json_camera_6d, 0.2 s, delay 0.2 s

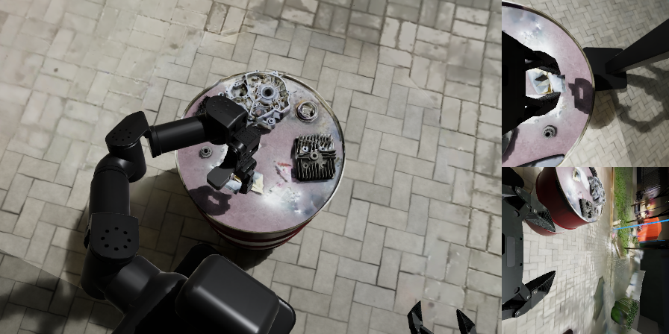R 483 347 1056, 18 -62 77, 98 21 -6, 95. L -52 58 1286, -15 49 86, -77 -61 22, 47. Camera 1320, 0 -27 -96
{"right": {"position": [0.483, 0.347, 1.056], "rotation": [0.123, -0.759, -0.639, 0.977, 0.207, -0.058], "gripper": 0.095}, "left": {"position": [-0.052, 0.058, 1.286], "rotation": [-0.626, 0.624, -0.467, -0.766, -0.606, 0.216], "gripper": 0.047}}

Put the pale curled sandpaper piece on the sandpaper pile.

{"right": {"position": [0.483, 0.347, 1.056], "rotation": [0.123, -0.759, -0.639, 0.977, 0.207, -0.058], "gripper": 0.095}, "left": {"position": [-0.008, 0.026, 1.302], "rotation": [-0.719, 0.544, -0.432, -0.675, -0.693, 0.251], "gripper": 0.001}}
